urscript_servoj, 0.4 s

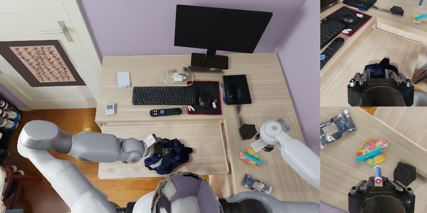R joints -107 2 55 120 -24 -1 -78, 321 -469 181, 11 -22 -97, 87 49 -1, 19. L joints -35 -44 107 -128 -92 13 -20, 348 -3 169, 30 -57 -77, -88 -47 0, 41. Camera -9 42 1314, 46 0 -89, -4 -100 -1
servoj([-1.8699, 0.0416, 0.9677, 2.0901, -0.4234, -0.0182, -1.3694]) # right
rq_move(207) # right
servoj([-0.6047, -0.7650, 1.8705, -2.2390, -1.5973, 0.2281, -0.3550]) # left
rq_move(151) # left

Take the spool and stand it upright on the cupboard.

servoj([-2.0278, 0.2294, 1.1314, 2.0980, -0.6687, 0.0961, -1.3685]) # right
rq_move(226) # right
servoj([-0.6099, -0.7187, 1.8642, -2.2561, -1.5706, 0.2548, -0.3355]) # left
rq_move(150) # left
